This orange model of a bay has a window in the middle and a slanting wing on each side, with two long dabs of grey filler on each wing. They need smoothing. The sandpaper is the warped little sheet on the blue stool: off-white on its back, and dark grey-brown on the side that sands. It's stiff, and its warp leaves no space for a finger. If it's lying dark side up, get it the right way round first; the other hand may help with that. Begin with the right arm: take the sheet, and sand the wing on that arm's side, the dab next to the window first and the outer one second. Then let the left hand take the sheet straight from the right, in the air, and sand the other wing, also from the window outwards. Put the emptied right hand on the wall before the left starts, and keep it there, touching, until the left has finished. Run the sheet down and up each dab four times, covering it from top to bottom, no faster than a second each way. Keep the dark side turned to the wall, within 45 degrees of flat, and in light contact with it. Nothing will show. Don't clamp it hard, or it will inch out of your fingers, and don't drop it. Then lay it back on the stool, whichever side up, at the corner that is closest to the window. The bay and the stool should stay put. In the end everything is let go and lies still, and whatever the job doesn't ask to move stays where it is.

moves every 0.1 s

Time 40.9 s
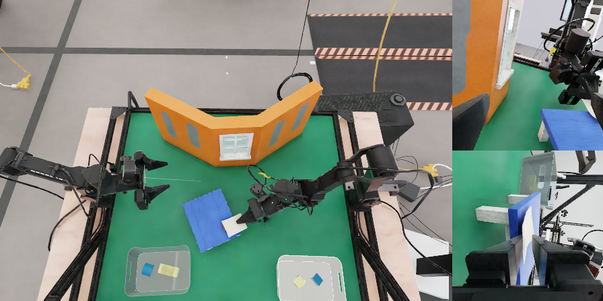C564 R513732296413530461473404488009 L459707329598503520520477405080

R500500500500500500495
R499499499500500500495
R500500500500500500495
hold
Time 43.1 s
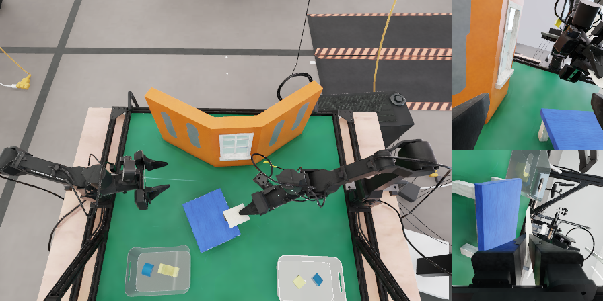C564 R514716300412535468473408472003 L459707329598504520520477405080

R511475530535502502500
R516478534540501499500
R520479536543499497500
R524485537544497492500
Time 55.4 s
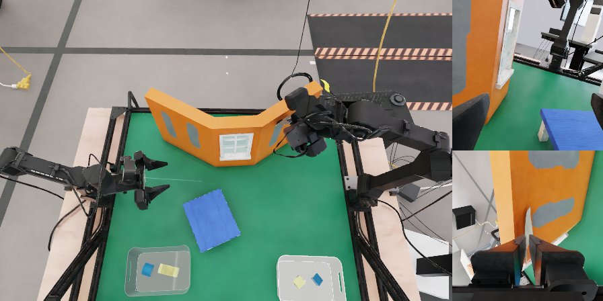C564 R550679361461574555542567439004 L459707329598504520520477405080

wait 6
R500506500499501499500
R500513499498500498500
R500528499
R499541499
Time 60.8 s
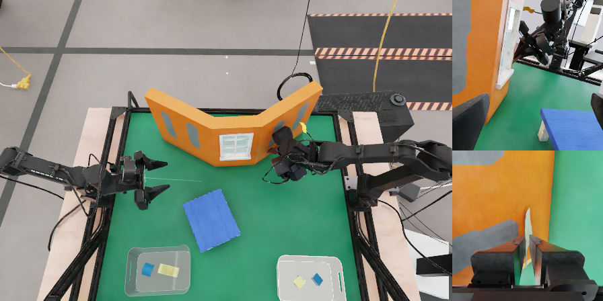C564 R549728361461575554542567439004 L459707329598504520520477405080

R501464500
R501458500
R502456500
R502457500
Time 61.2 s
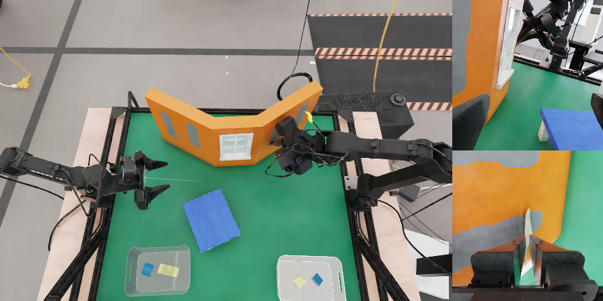C564 R549714361462574555543567439004 L459707329598504520520477405080

R501457500
R501457500
R501457500
R501458500
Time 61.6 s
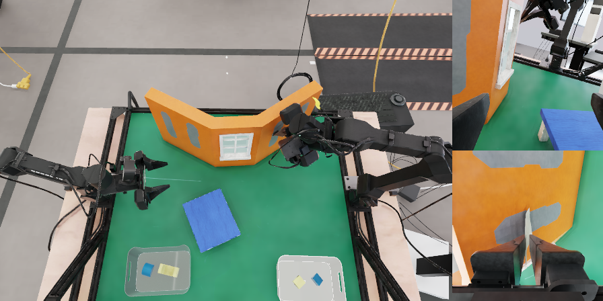C564 R550695361461574555542567439004 L459707329598504520520477405080

R501458500
R501459500
R500468500
R500479500
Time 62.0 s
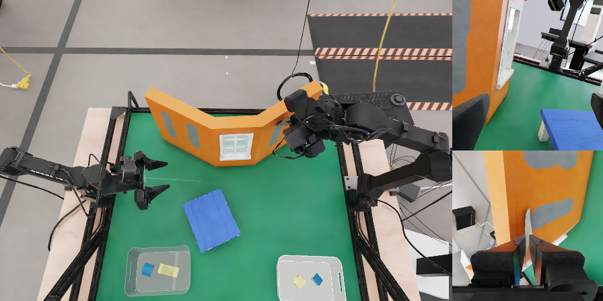C564 R550680362461574555542567439004 L459707329598504520520477405080

R500490501
R500497500
hold
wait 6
R504501500
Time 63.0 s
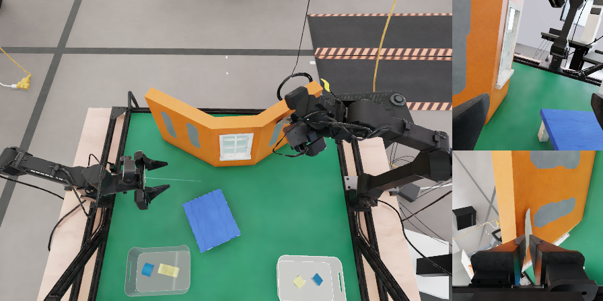C564 R550678362461574555542568439004 L459707329598503520520477405080

R507500501
R512500501501500501500
R517501502
R527502510
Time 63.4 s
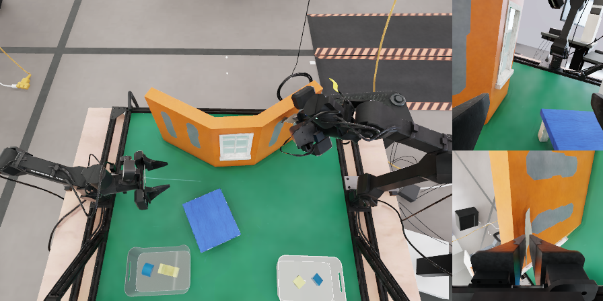C564 R555678363461573557540569440004 L459707329598503520520477405080

R534503518
R535505524500499499500
R534506527
R523504522
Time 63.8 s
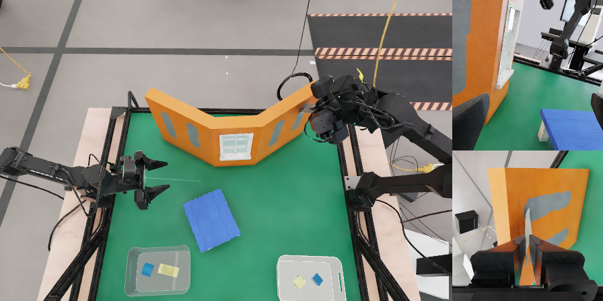C564 R569680373461573556541568440004 L459707329598503520520477405080

R513502514500500499500
R504497507
R500493504
R498493502
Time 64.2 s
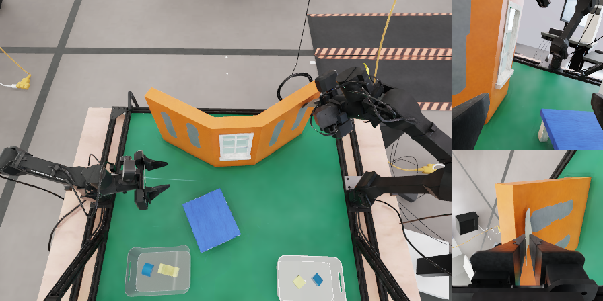C564 R571678376462573557541568440004 L459707329598503520520477405080

R498495501
R498496500
hold
hold
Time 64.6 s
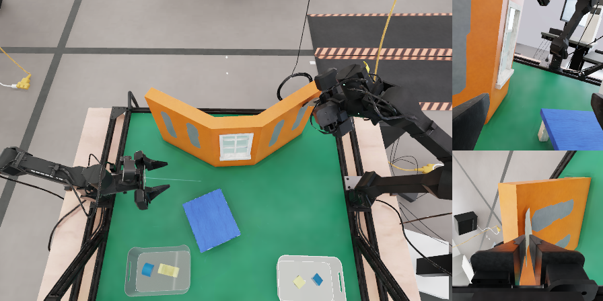C564 R571677376462573556542568440004 L459707329598504520520477405080

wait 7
R501507500498500499500
R502513499497499498500
R500527500497499498500
R500536500
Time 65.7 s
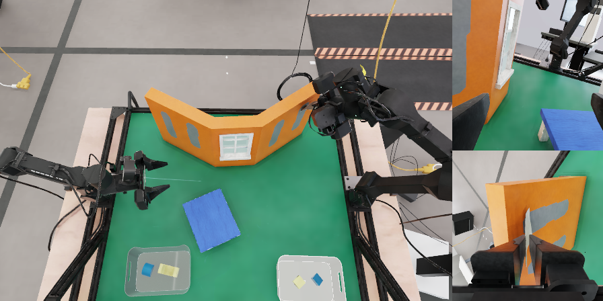C564 R571682376462575554543566438004 L459707329598504520520477405080

R500539499
R500539500
R500540500
R500539500
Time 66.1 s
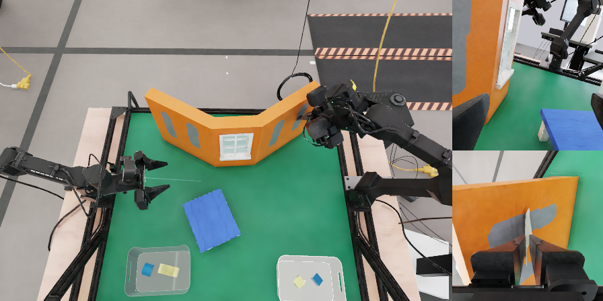C564 R570697376462575554543566438004 L459707329598504520520477405080

R500540500
R500539500
R501540499
R501539500
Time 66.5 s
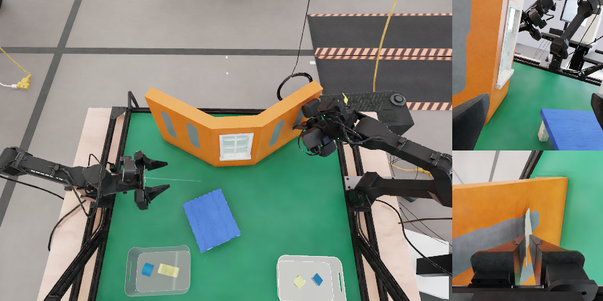C564 R570712376462575554543566438004 L459707329598504520520477405080

R500539500
R500538500
R500530500
R500521500
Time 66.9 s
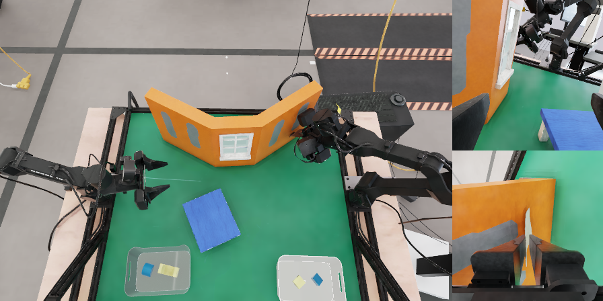C564 R570726376462575554543566438004 L459707329598504520520477405080

R500510501
R501505500
R501502500
hold
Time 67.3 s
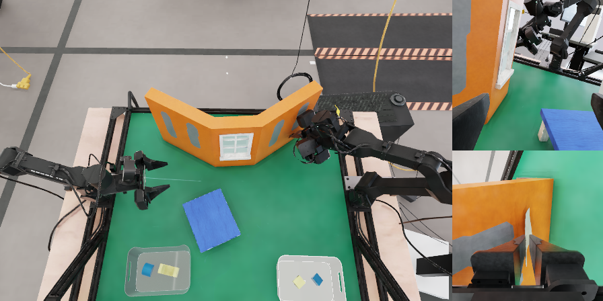C564 R570728376462575554543566438004 L459707329598504520520477405080

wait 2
R501502499
R501502499
R500495500501500500500
R500488500502500501500
R501474500
R501463500
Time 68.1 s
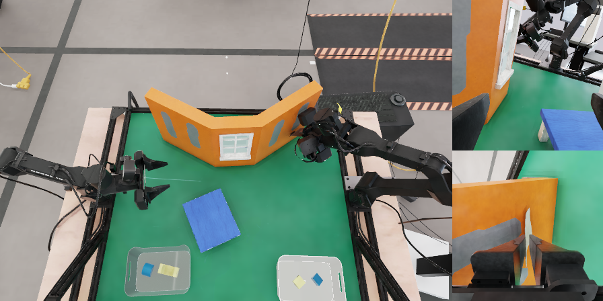C564 R570722376462575554543566438004 L459707329598503520520477405080

R501457500
R501458499
R501457500
R501458500
